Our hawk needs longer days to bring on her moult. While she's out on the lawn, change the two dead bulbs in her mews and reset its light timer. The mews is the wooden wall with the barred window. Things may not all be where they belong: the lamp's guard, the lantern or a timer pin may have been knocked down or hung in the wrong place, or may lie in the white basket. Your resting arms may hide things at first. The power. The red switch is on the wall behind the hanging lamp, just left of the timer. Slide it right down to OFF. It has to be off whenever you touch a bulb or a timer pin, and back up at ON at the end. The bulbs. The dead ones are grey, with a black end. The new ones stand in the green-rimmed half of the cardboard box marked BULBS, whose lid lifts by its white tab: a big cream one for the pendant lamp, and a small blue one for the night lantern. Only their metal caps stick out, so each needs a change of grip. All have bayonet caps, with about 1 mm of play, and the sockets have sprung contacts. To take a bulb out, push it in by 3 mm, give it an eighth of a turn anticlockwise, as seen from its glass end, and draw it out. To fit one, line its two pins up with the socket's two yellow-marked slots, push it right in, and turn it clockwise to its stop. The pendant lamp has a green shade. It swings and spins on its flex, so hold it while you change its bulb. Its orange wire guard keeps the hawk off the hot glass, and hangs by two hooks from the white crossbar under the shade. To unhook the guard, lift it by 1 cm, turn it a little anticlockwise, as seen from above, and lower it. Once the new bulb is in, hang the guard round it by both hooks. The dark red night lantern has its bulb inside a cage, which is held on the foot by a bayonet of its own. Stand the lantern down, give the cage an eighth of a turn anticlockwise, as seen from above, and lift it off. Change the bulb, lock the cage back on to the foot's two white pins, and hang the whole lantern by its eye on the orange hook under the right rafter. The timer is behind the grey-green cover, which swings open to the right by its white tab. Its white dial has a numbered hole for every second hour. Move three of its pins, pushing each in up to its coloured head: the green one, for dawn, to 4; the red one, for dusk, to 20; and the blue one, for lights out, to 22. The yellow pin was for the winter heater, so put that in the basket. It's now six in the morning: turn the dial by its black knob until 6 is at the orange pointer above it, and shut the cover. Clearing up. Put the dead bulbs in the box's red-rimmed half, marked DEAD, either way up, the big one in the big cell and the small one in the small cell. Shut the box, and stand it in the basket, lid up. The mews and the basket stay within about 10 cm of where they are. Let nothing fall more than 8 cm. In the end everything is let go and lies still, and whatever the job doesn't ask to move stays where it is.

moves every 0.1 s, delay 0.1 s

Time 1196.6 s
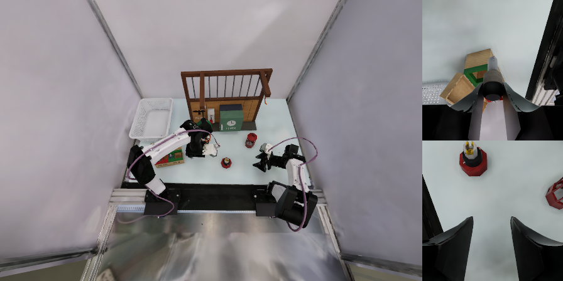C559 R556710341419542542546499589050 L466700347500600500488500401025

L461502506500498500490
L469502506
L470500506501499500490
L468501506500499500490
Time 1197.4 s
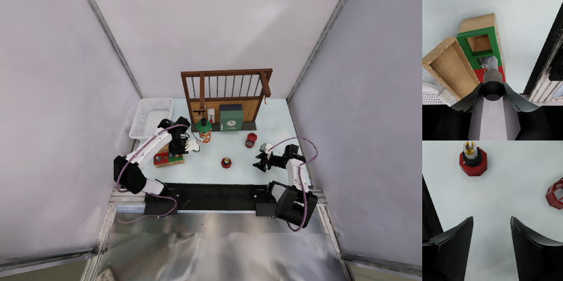C559 R556710341419542542546499589050 L444699351501600503498503400025

L459502504499499501490
L467502503
L471503503498500501490
L476506502498502501490
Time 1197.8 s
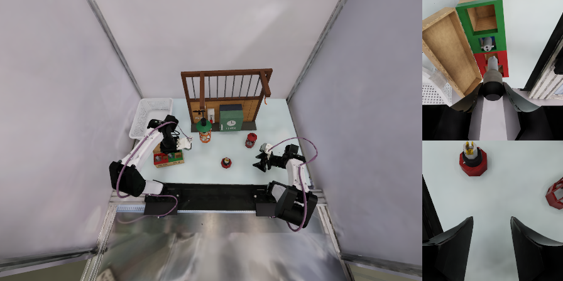C559 R556710341419542542546499589050 L433699353501600504503504400025

L474507502497501501490
L475507502498500501490
L485505502
L493508502
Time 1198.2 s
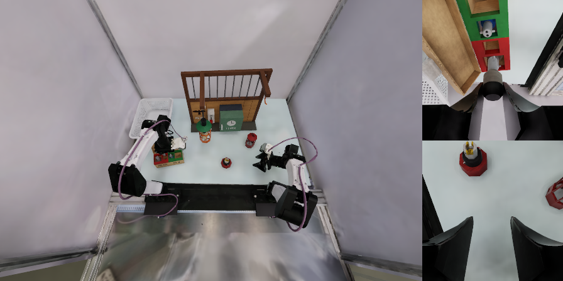C559 R556710341419542542546499589050 L425700353500600503504503400025

L498512502
L499514503
L498513503
L498512504
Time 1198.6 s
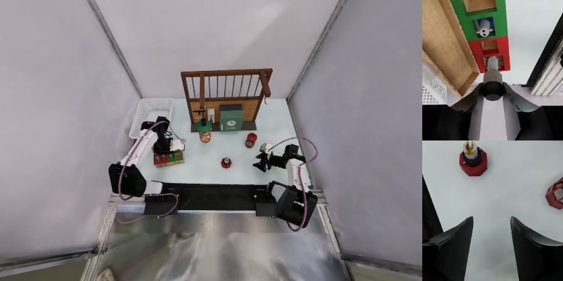C559 R556710341419542542546499589050 L424703352499600501502502400025

L498512504
L498512504
L499509504
L499506504
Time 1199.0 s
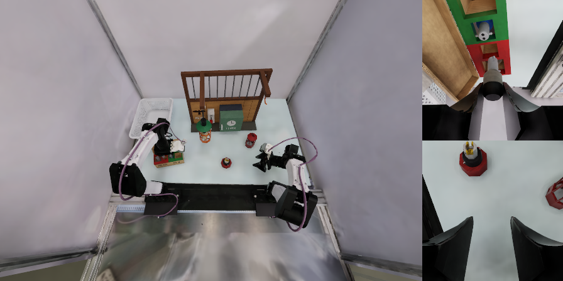C559 R556710341419542542546499589050 L423706352499600501502501400025

L500503504
L500503503
L500503502
L500503501
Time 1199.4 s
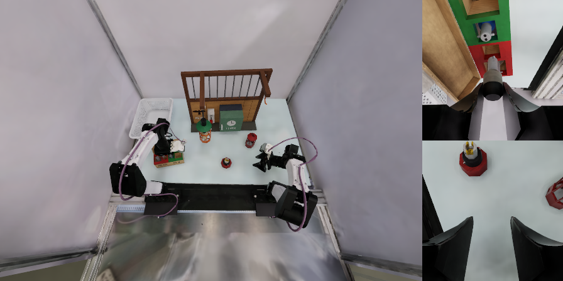C559 R556710341419542542546499589050 L423706353499600502502502400025

L499503501
L500503501
L500503500
L500502500
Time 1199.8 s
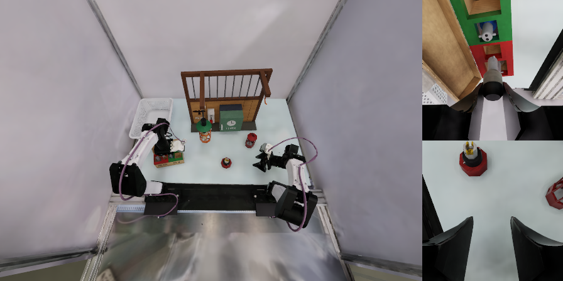C559 R556710341419542542546499589050 L423706353500600503502503400025

L500502500
hold
hold
hold
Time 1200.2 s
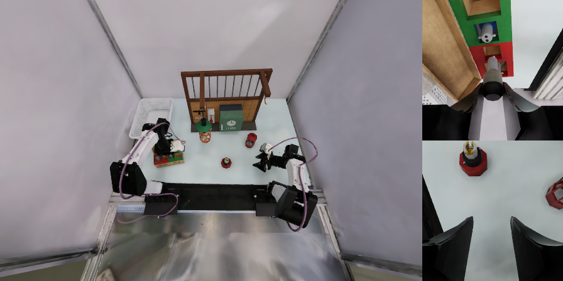C559 R556710341419542542546499589050 L423707353499600502502502400025

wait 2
L500503500
L500507500
L500510499
L501512500
L501511501
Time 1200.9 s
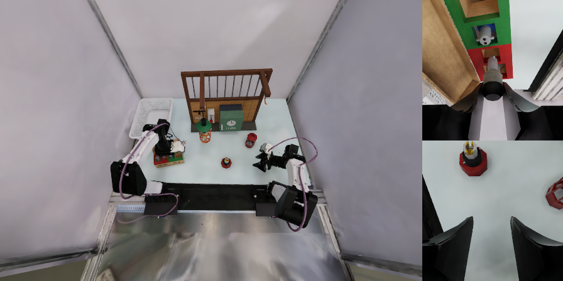C559 R556710341419542542546499589050 L423709353499600501502501400025

L501510502
L501508502
L501508502501499499490
L501509502
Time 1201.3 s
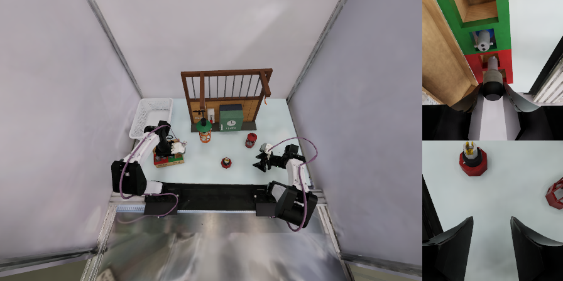C559 R556710341419542542546499589050 L423712353499600501502501400025

L501508502
L501506501
L501503502
L501501501
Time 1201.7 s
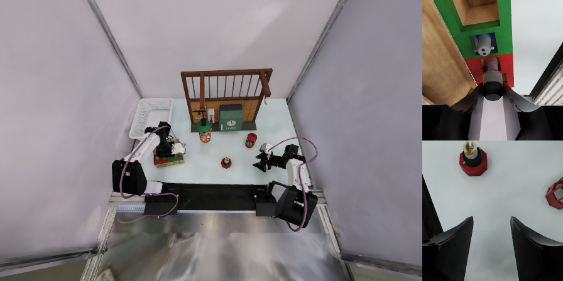C559 R556710341419542542546499589050 L423713353499600501502501400025

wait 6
L501505500
L501510500
L501514501
L501514502
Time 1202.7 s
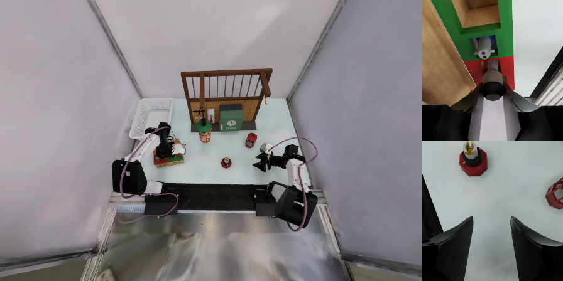C559 R556710341419542542546499589050 L423715353500600501503501400025

L501511504
L501510504
L501509503
L501510502
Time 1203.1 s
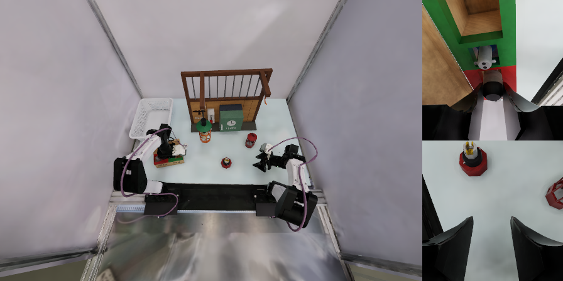C559 R556710341419542542546499589050 L423719353500600502503502400025

L501508502
L501505502
L500503501
L501503501
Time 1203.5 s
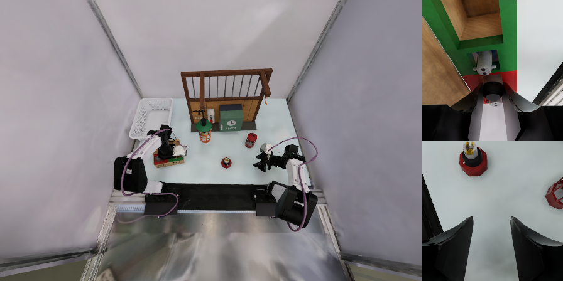C559 R556710341419542542546499589050 L423721353500600502503502400025

L501503501
L501503501
L500503501
L501503501
L501503501
L501503501
L500503501
L500503501
L501503501
L501503501
L500502500
L500500500
L500500500500500500514
L500500500500500500514
L500500500500500500513
L501501496
L501501495
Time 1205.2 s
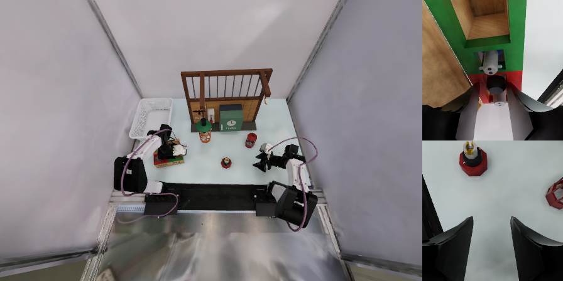C559 R556710341419542542546499589050 L423720355500600504503504400038

L501501495
L501501495
L501487495
L501472495498499499500
L502466496501493496500
L504462500506486493500
L506471500510477488500
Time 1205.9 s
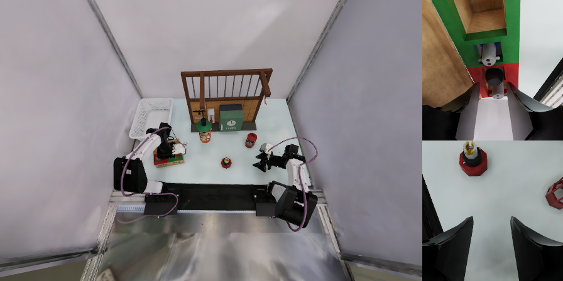C559 R556710341419542542546499589050 L423716354501600503505503400038

L509478499513470485500
L511483502515466482500
L513487503516464481500
L514491505516463480500
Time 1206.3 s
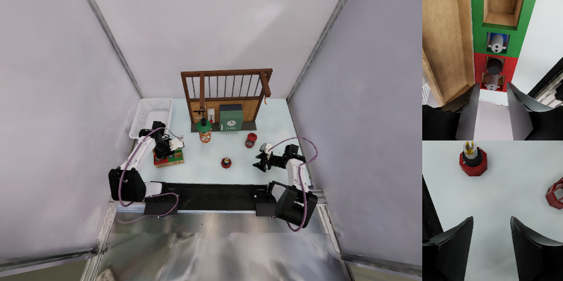C559 R556710341419542542546499589050 L424710353511598516532512406038

L514491508517463480500
L514490511519462480500
L513488513520462480500
L513487514520462480500
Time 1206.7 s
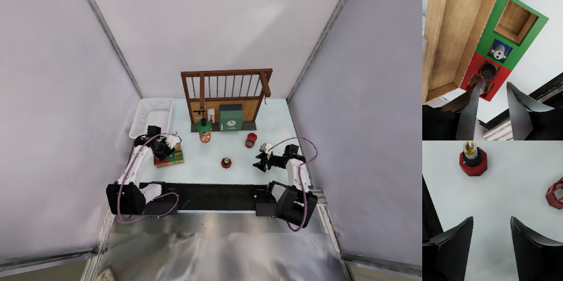C559 R556710341419542542546499589050 L427709352518591537567516428038

L512485516521461479500
L511485516521461479500
L510485517521461480500
L509485517521462481500
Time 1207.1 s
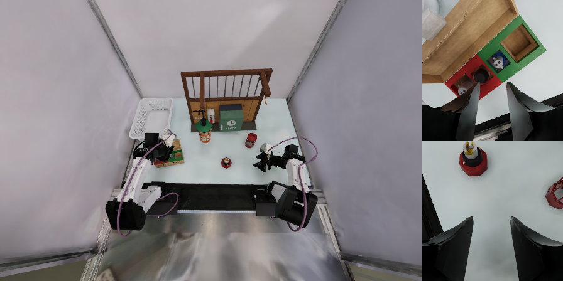C559 R556710341419542542546499589050 L429708352516581556590510459038

L508486518520463482500
L504495517517470487500
L501502516514478491500
L499501515510486495500
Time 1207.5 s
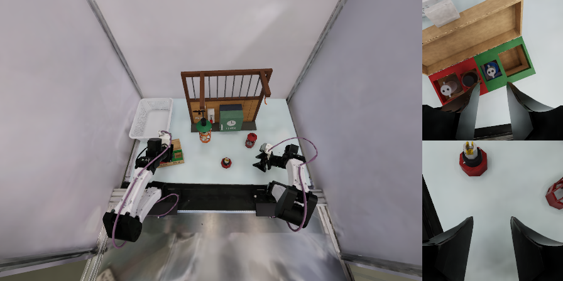C559 R556710341419542542546499589050 L432709353511573568598502482038

L499494515509491497500
L500486516509494498500
L501486515509496499500
L501488513508498499500
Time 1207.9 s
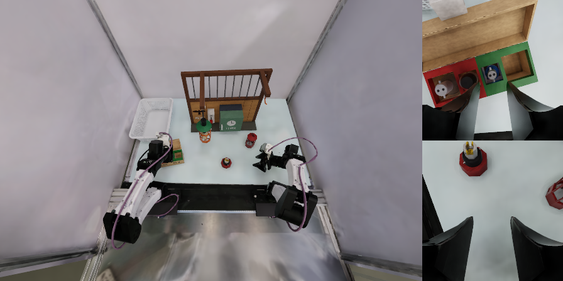C559 R556710341419542542546499589050 L431712354507571570600499491038

L501488511507498500500
L501490509506499500500
L500492506504499500500
L500494504503499500500
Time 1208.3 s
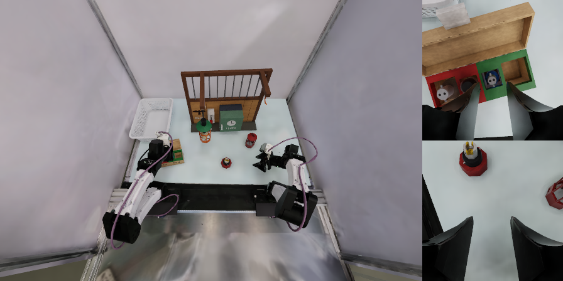C559 R556710341419542542546499589050 L431710356506568573600499492038

L500496502
L500497501
hold
hold
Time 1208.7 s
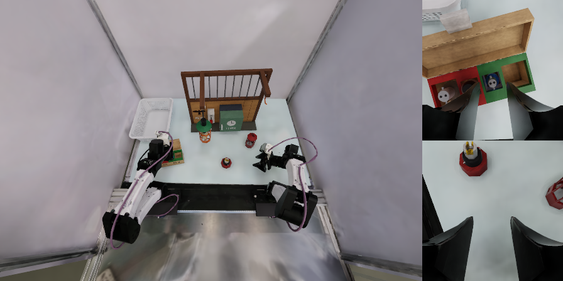C559 R556710341419542542546499589050 L431709356506567574600499493038

hold
L500506500
L499512500
L499515500500499500500
L499520498
L499519498
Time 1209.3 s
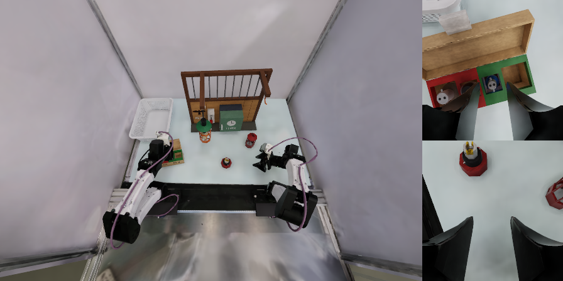C559 R556710341419542542546499589050 L431711357506566575600499493038

L499517499
L499516499
L499516499
L499516498
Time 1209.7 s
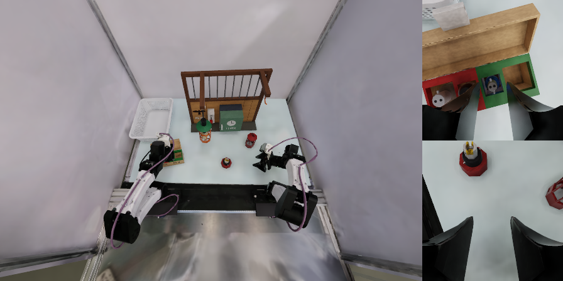C559 R556710341419542542546499589050 L431714357505566575600499494038

L499514498
L499511498
L499510497
L499509497
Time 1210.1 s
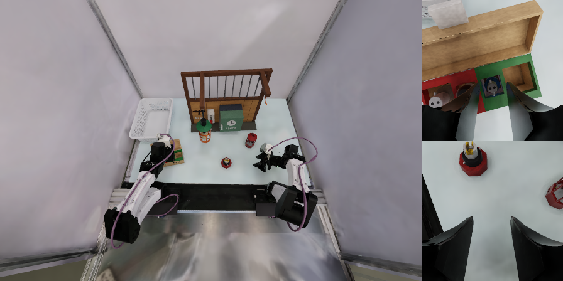C559 R556710341419542542546499589050 L431715357505565576600499494038

L498510496
L499510496
L499508496
L499505498
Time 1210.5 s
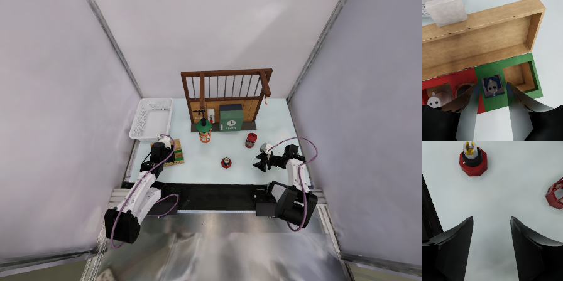C559 R556710341419542542546499589050 L431717357505566575600499494038

hold
hold
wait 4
L500500500500500500462
L500500500500500500462
